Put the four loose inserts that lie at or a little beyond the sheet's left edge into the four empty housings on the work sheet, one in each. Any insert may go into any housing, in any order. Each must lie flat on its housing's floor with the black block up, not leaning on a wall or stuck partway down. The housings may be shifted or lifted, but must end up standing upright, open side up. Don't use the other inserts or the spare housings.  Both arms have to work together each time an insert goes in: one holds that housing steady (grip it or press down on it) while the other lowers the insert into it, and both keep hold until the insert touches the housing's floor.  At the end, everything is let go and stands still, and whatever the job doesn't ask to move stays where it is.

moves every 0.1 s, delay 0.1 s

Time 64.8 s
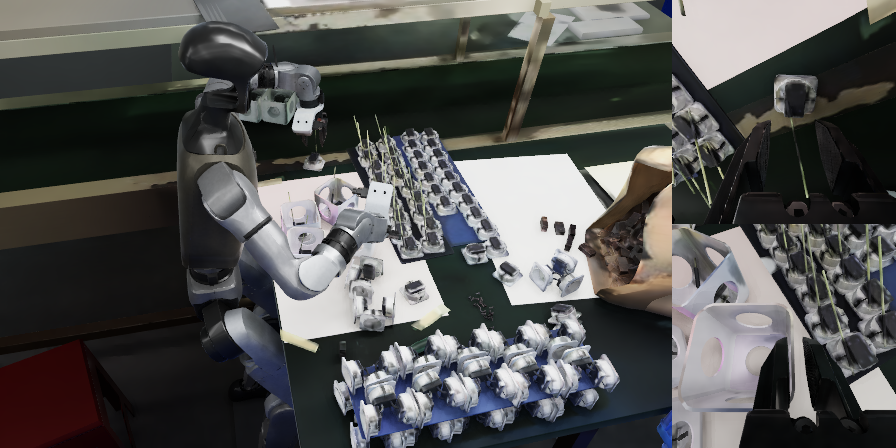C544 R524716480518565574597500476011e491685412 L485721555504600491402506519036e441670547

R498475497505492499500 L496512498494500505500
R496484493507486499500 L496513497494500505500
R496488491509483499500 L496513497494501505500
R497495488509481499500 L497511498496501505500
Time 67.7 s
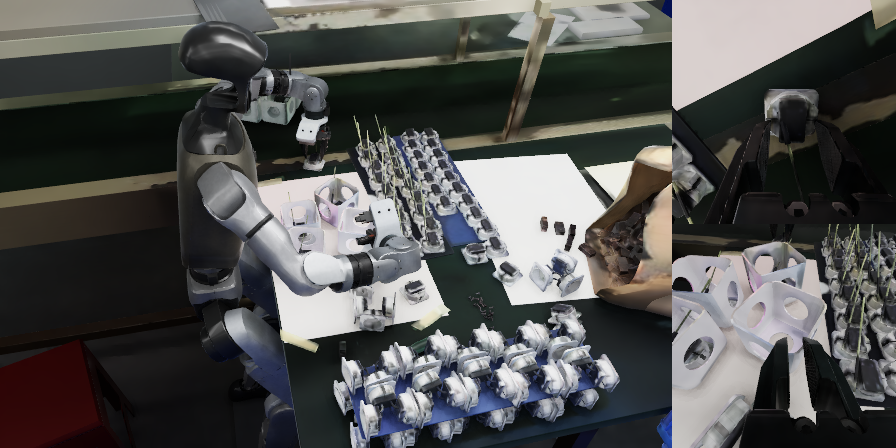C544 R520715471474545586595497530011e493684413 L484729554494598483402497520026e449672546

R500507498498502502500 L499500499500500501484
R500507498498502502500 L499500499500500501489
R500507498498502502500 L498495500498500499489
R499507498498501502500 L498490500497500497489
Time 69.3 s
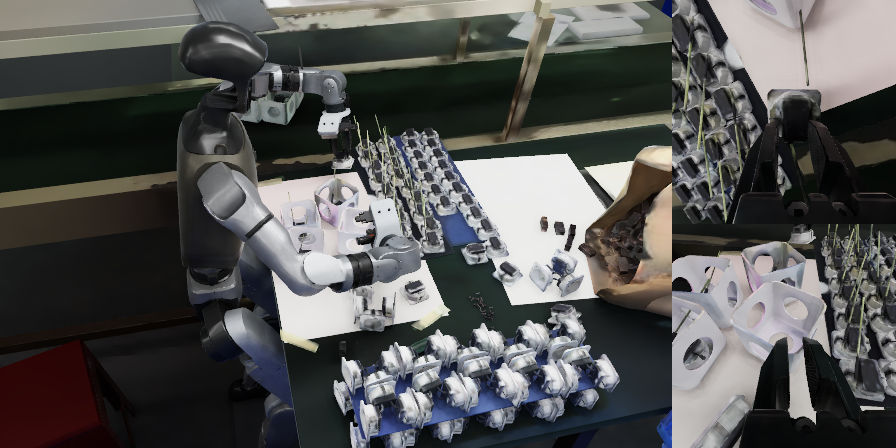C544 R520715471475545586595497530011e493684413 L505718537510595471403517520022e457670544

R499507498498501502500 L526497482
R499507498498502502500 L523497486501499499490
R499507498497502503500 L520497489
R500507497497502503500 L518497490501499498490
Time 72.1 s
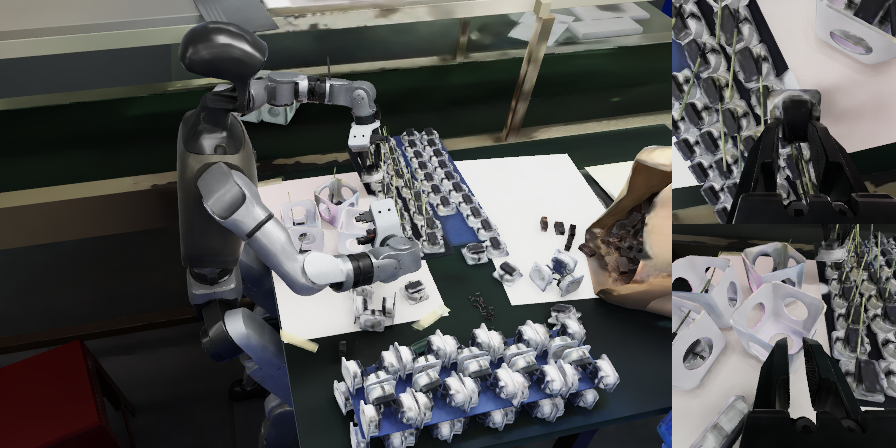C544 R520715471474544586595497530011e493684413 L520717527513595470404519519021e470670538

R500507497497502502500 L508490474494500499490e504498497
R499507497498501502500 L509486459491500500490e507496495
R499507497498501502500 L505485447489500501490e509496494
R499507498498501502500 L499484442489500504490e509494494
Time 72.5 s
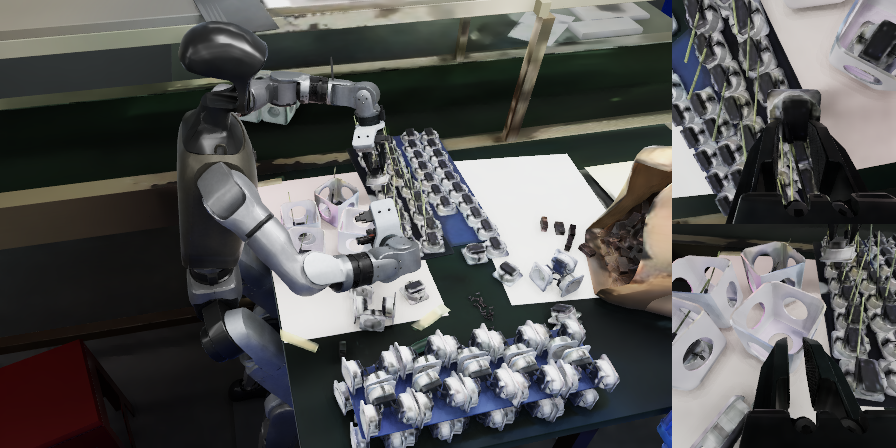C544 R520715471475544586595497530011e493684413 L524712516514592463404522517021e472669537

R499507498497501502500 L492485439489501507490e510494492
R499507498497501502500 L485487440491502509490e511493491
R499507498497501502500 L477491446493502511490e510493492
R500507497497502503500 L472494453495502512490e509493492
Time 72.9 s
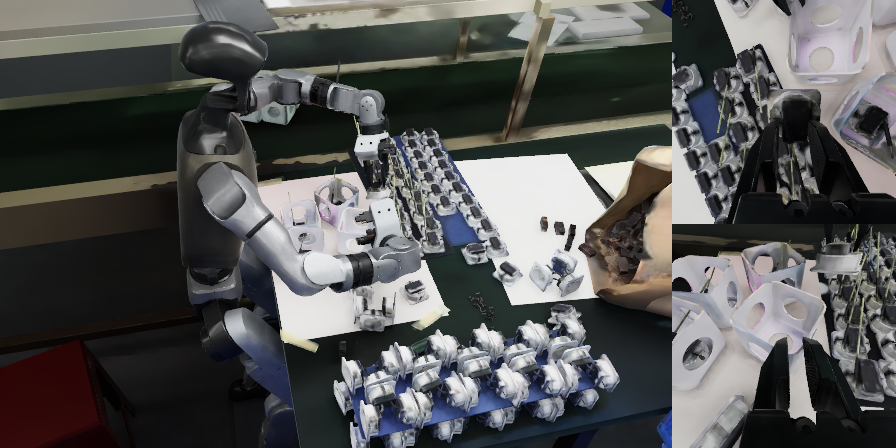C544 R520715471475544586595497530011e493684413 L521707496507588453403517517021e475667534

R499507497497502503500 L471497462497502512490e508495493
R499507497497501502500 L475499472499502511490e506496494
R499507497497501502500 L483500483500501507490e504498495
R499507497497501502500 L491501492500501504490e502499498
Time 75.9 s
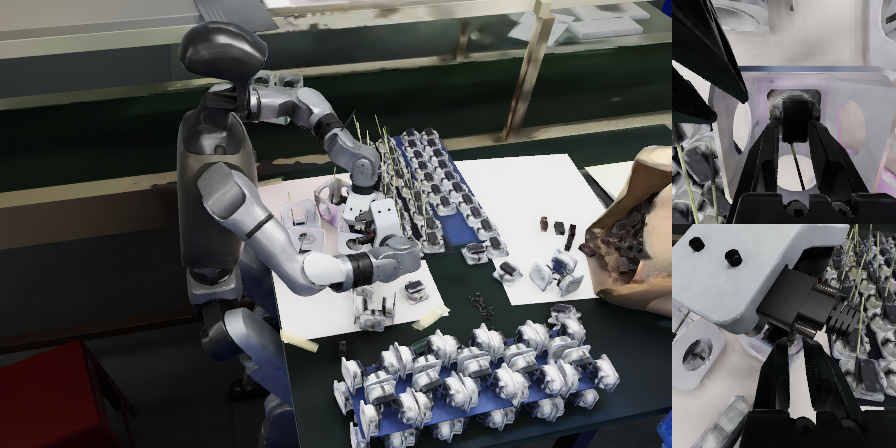C544 R520715471475545586596497529011e493684413 L512728480493598481402496520021e485671518

R499507497497501502500 L500508502
R500507497497501502500 L500506502
R499507497497501502500 L500506502
R499507497498501502500 L500506502
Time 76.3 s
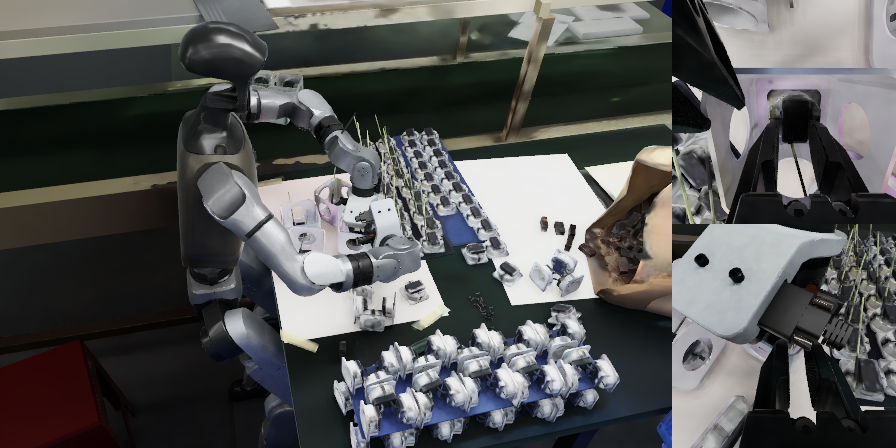C544 R520715471475545586596497529011e493684413 L512728480492598482402496520021e486671518

R499507497498501502500 L500505502
R499507497497501502500 L499505501
R499507497497501502500 L500505502
R499507497497501502500 L500505502
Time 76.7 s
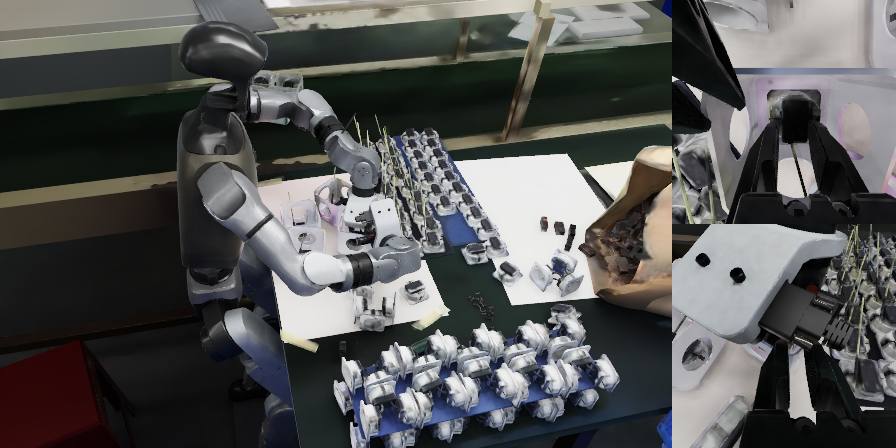C544 R520715471475544586596497529011e493684413 L512728480492598482402495520021e486671518

R499507497497501502500 L500506502
R499507497497501502500 L500505502501500499514
R499507497497501502500 L500505502501500499508
R500501497497501502500 L500498501500500499505
R500496496497501502500 L499491501498500500500
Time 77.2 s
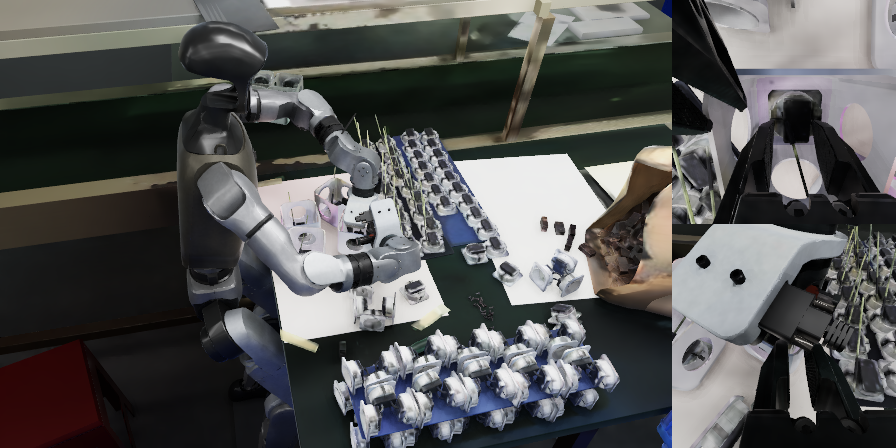C544 R520715471475545586596497529011e493684412 L512728480493598482402496520029e485670519

R501484492497501502500 L498474500493500500500
R503473489 L499458498487500500500
R505463486 L498447498483500499500
R507458485504500500500 L497445498480501500500
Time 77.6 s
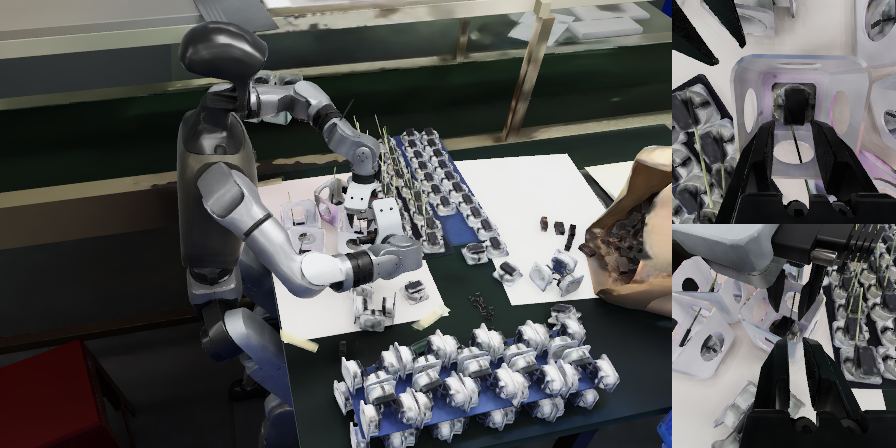C544 R521710466475549584596502528011e493680409 L513718482494596472402499518029e483667524

R508458482504500500500 L496449506481502500500
R508459482503500499500 L495453513483502499500
R507466486503500499500 L495465515488502499500
R505474491 L494476512491502500500
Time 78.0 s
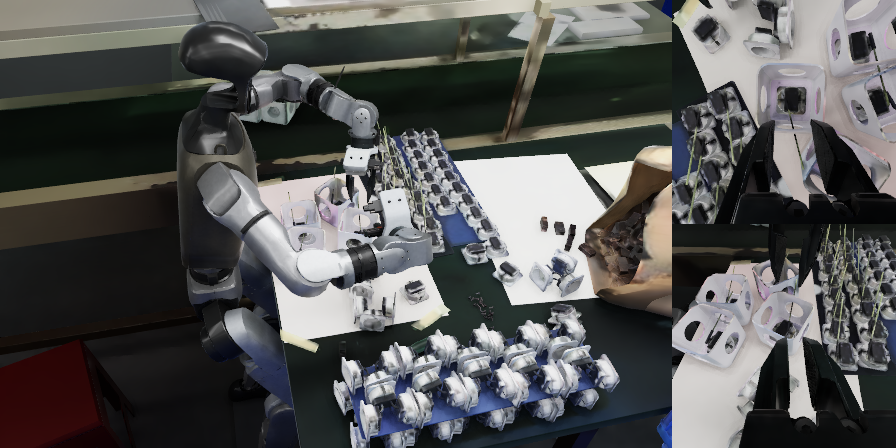C544 R523698459475548584596502528011e493674405 L511702488495588454402504518029e477662533

R503483497503499499500e502488497 L496488505495502500500
R503488498e502490498 L498494502
R502493500 L499497499
R502495502 L499498499
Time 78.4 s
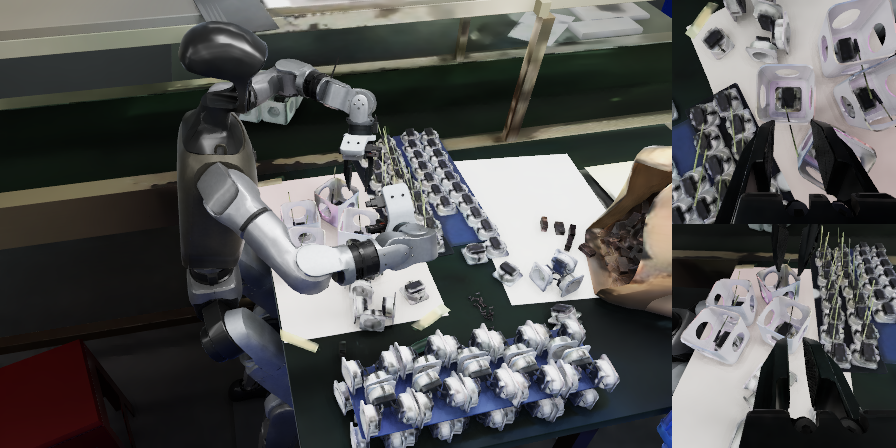C544 R523696458474548584596502529011e493672405 L511701489494587451402504519029e475662535

R503494501 L499498500
R503493502 L499498500
R502494501 L499498500
R502496501
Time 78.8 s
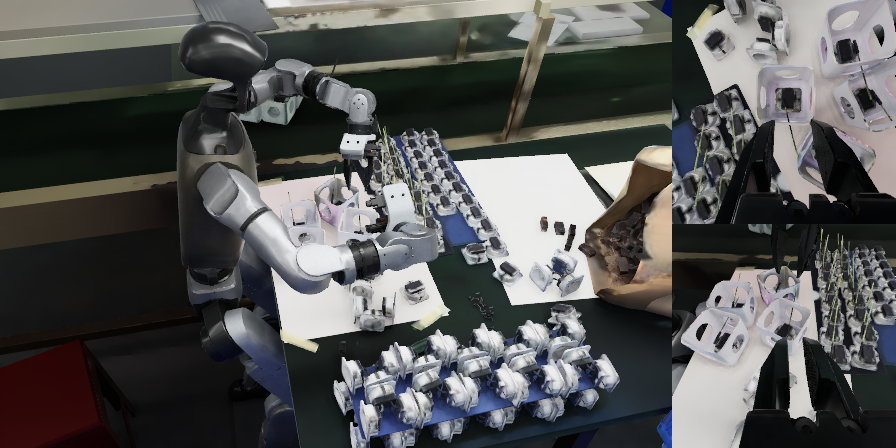C544 R523695458474547585596501529011e493671405 L510700489494587451402505519029e475662535

R501498500
hold
hold
hold
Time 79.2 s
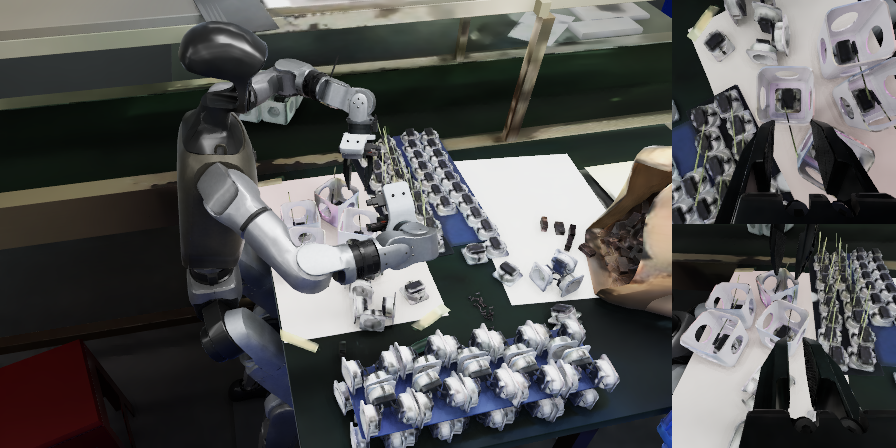C544 R524694458475546585596500528011e494671405 L510700489494587451402505519029e475662535

hold
hold
hold
hold
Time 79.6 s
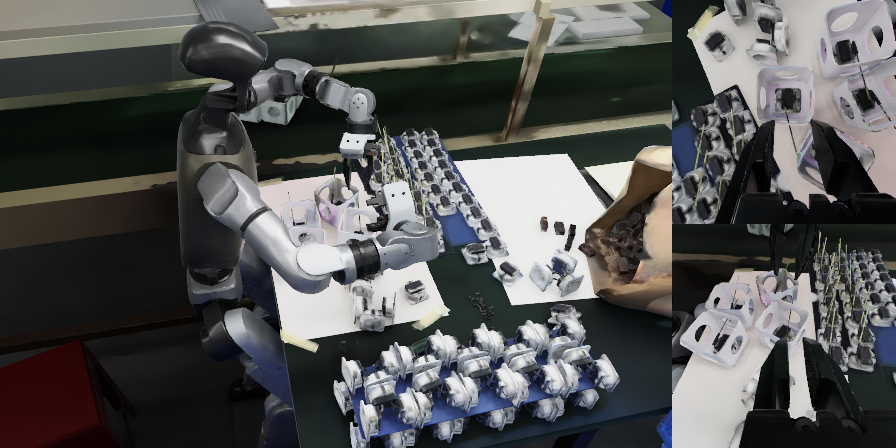C544 R524694458475546585596500528011e494671405 L510700489494587451402505519029e475662535

hold
hold
hold
hold
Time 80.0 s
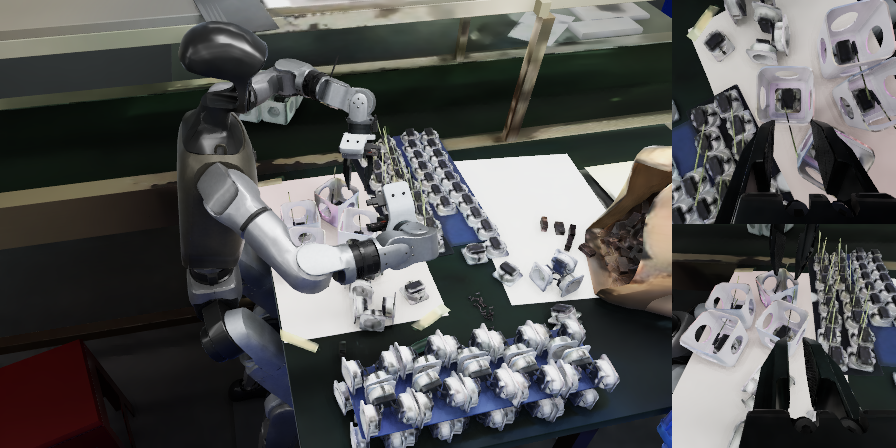C544 R524694458475546585596500528011e494671405 L510700489494587451402505519029e475662535

hold
hold
hold
hold
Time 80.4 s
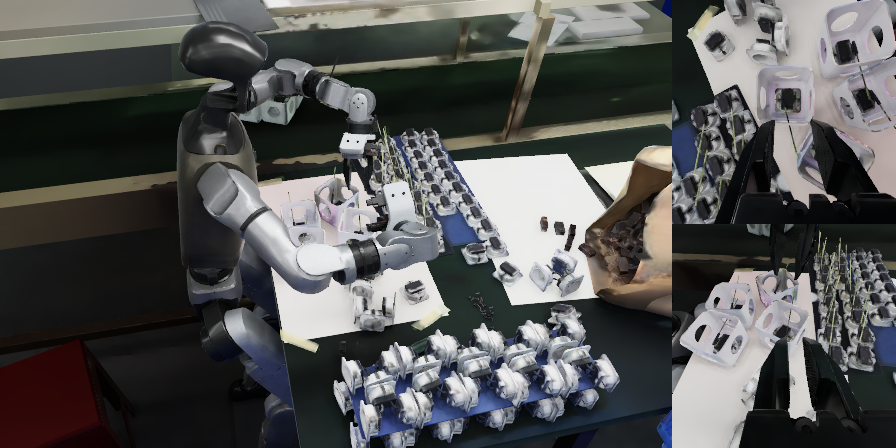C544 R524694458475546585596500528011e494671405 L510700489494587451402505519029e475662535

done
